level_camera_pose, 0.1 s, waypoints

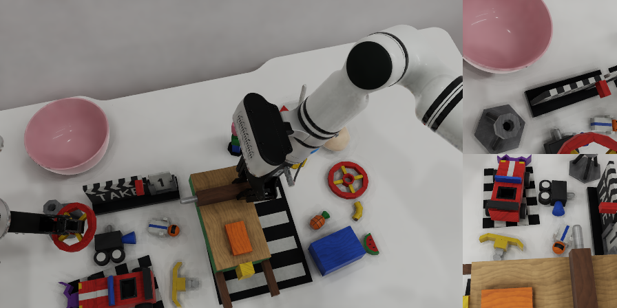R 18 691 301, -44 89 -7, -28 -6 96, 18. L -238 663 227, 35 90 26, 93 -33 -13, 23. Camera 804, 0 89 46, 100 0 0
R504673325456589493472494596018 L441666307535590526593467487023

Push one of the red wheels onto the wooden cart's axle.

R498666323438578494476488596000 L451655309557575533582445482018
